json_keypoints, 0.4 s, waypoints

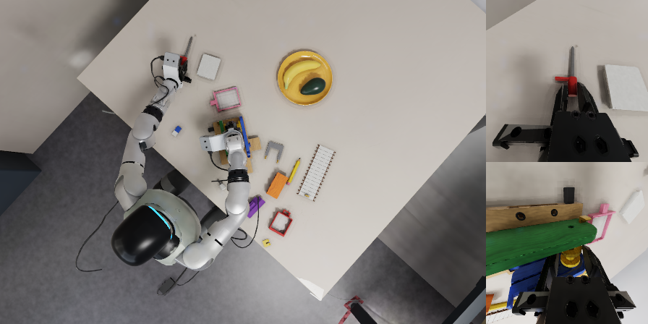R 355 81 59, 24 35 -90, 48 77 43, 39. L 406 387 12, 74 40 -54, 48 -88 0, 16. Camera 266 -65 1327, 3 3 -100, 71 -70 0
{"right": {"points": [326.2, 39.1, 167.4, 341.1, 58.6, 46.2, 369.4, 104.0, 71.5]}, "left": {"points": [317.6, 338.9, 77.1, 414.9, 370.8, 12.0, 397.9, 402.4, 11.9]}}

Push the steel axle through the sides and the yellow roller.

{"right": {"points": [326.1, 39.2, 167.1, 350.4, 73.8, 54.3, 360.0, 89.1, 62.9]}, "left": {"points": [317.6, 339.4, 236.9, 411.2, 378.2, 171.8, 401.7, 395.8, 171.6]}}
